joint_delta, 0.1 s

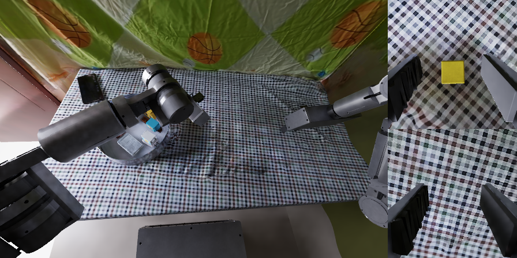R joints 130 -72 -90 -93 8 123 5, 511 -358 98, 21 2 -98, 11 -99 0, 44. L joints 31 97 -30 -44 -39 65 -6, 608 -23 69, 28 -41 -87, -82 -57 0, 51. Camera 265 51 580, 46 -9 -88, -6 -100 7

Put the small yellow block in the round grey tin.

R500500500500500500500499 L506503504514501485505499
